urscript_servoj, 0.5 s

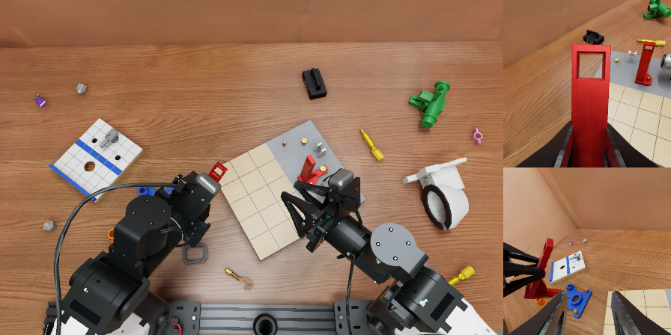R joints 44 33 29 -4 -2 22, 205 -40 294, 69 71 -15, 63 -68 -37, 37. L joints -29 39 46 -38 0 11, 218 117 266, 74 -44 -52, -59 -79 -17, 22. Camera 25 33 888, 36 0 -93, 0 -100 0
servoj([0.7737, 0.5769, 0.5144, -0.0778, -0.0278, 0.3860]) # right
rq_move(154) # right
servoj([-0.5136, 0.6733, 0.8030, -0.6698, 0.0069, 0.1962]) # left
rq_move(195) # left

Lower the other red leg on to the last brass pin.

servoj([0.7675, 0.5893, 0.5165, -0.0785, -0.0637, 0.3581]) # right
rq_move(156) # right
servoj([-0.6027, 0.7698, 0.7296, -0.4089, 0.0582, 0.5559]) # left
rq_move(255) # left
